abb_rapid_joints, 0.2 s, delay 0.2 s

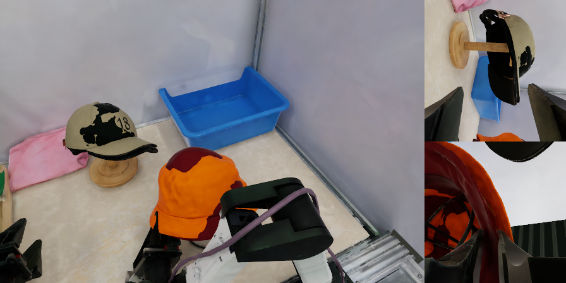R joints 77 111 43 36 88 -118, 239 -37 165, 98 -19 -3, 18 84 51, 16. L joints -7 61 7 45 -2 -91, 324 239 163, 99 -8 -15, 15 -1 99, 69. Camera -114 -7 736, 65 -30 -70, -42 -91 -1
T_ROB_R: MoveAbsJ [77.1,111.0,43.4,36.2,87.7,-118.3], vmax, fine, tool0;
T_ROB_R: g_MoveTo 15.6;
T_ROB_L: MoveAbsJ [-6.8,61.1,7.1,45.4,-1.8,-90.9], vmax, fine, tool0;
T_ROB_L: g_MoveTo 69.3;

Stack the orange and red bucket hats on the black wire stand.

T_ROB_R: MoveAbsJ [77.1,111.0,43.4,36.1,87.7,-117.7], vmax, fine, tool0;
T_ROB_R: g_MoveTo 30.8;
T_ROB_L: g_MoveTo 69.5;
